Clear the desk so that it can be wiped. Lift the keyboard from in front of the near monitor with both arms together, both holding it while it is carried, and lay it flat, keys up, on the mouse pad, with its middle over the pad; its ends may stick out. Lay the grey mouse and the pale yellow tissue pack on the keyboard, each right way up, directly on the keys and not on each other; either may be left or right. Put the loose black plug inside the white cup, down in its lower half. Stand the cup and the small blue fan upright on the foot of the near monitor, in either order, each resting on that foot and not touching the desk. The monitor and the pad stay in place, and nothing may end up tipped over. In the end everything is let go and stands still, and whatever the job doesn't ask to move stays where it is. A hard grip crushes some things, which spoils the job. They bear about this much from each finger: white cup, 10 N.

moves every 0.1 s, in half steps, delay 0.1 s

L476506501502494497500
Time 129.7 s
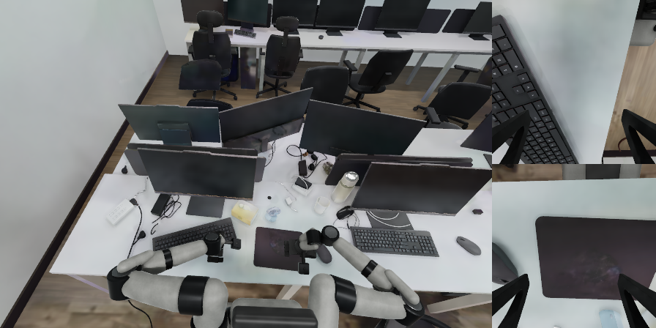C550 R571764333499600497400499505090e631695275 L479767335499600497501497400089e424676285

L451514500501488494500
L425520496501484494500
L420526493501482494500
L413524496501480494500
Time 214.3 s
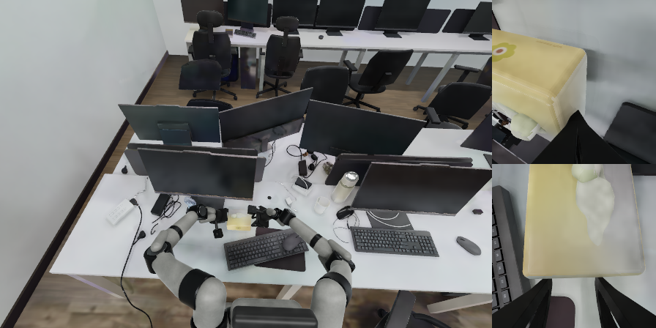C550 R520781381437578502506501600043e598714309 L487780385546584530411546506000e438694306

R488484493 L527488491
R487484490 L527486491
R489484488 L526486488
R487484487 L526486488
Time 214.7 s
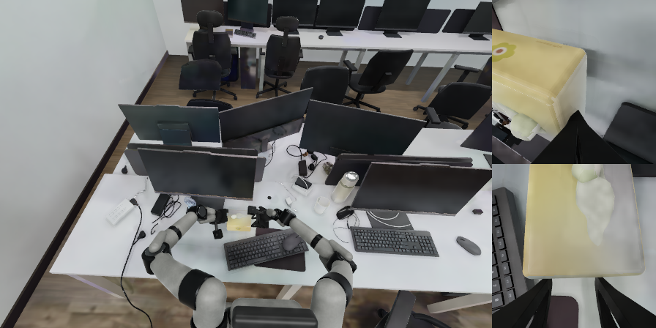C550 R520781379437578502505501600043e599714308 L487779384546584530411546506000e437693305

R487484487 L526486488
R489484488 L526486488
R489484488 L526486488
R489484488 L526488488
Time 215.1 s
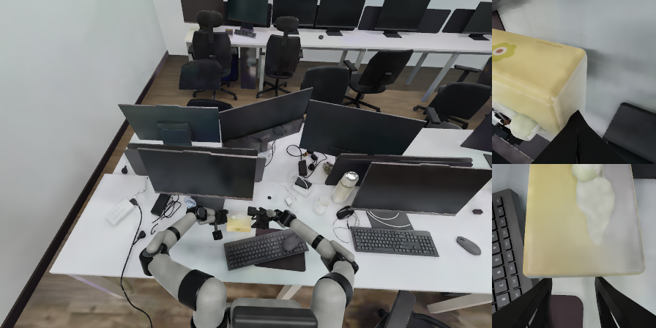C550 R520780378437578502505501600043e600713308 L487778382546584530411546506000e436691304

R488486493 L527490491
R489488495 L528490494
R488488497 L526492495
R488488497 L526492495
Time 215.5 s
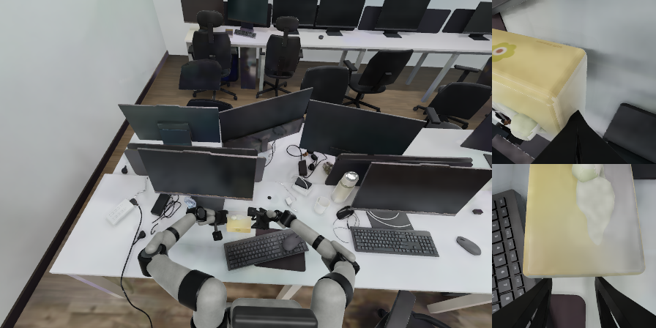C550 R520779377437578502505501600043e601713307 L487778382545584530411546506000e435691304

R488488497 L526492495
R489490495 L526492495
R489492495 L524494496
R489494495 L524494496
R489494495 L524494496
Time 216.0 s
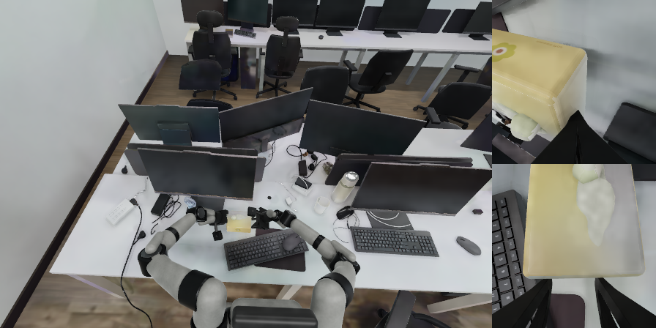C550 R520779377438578503505501600043e601712307 L487778382546584530411546506000e435691303

R491494488501496503500 L527496484499500497500
R497494479501492503500 L531496472499498497500
R498496473501490503500 L531496465499498494500
R497496475501490503500 L531494470499498494500
R497496475500490504500 L530494467499498494500
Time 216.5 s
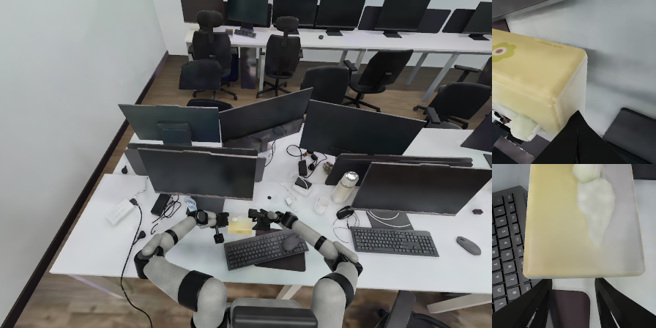C550 R521779374438578501502500600043e603711306 L489778378544584532411546503000e433689301

R498496473500490504500 L533494466500496496500
R498496468498490503500 L532496463
R497496467498490503500 L530496462498498496500
R493496477500492504500 L527496475
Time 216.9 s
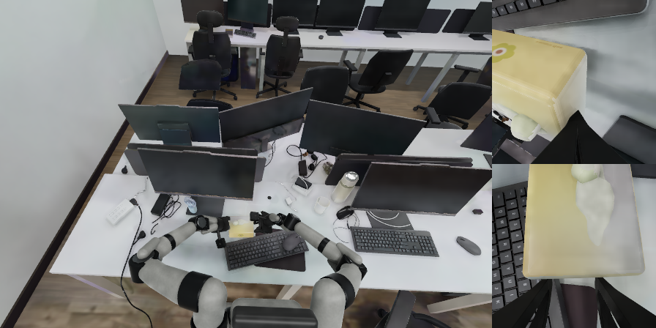C550 R523779370438578499498500600043e606710304 L490778372543584534411546500000e431687297

R493494477500492504500 L527496475498498496500
R494496472500490504500 L529496469500496496500
R495498466498488503500 L530496462499496494500
R495498466498488503500 L529496461498496496500
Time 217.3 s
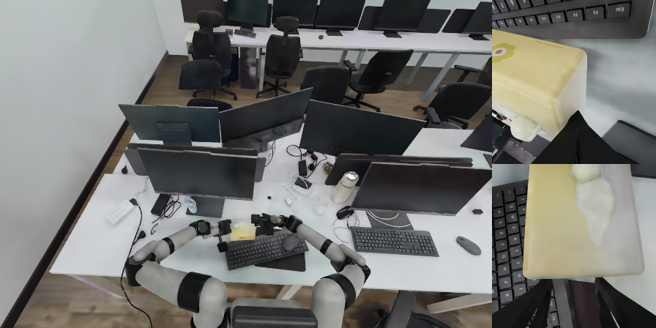C550 R524779368438578497495500600043e608709303 L492778368541584536411545497000e429686295

R494498475499492502500 L529494473
R494498475499492502500 L529494473499500494500
R496496472501490503500 L530494471499498494500
R498498466500488504500 L532496463499496494500
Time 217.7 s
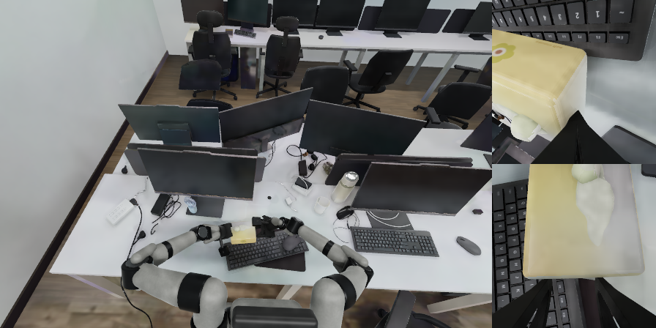C550 R525779363438578495491500600043e610708301 L493778363540584537411545493000e428684292

R499498467498488503500 L532496463499496494500
R492498474498490503500 L529496473
R492498474499490502500 L526494474499498497500
R495498471501490503500 L529494469499498497500
